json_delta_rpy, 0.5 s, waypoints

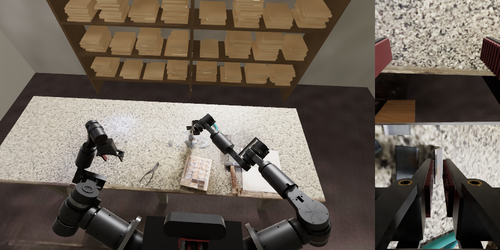R 714 18 29, 55 9 -83, 82 14 56, 10. L 366 480 151, -3 2 -100, 4 -100 -2, 86. Camera -91 16 1249, 56 3 -83, 6 -100 0

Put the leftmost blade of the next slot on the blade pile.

{"right": {"position": {"x": -13.6, "y": 2.5, "z": 33.0}, "grip": 0.13}, "left": {"position": {"x": 0.1, "y": -0.1, "z": 0.0}}}
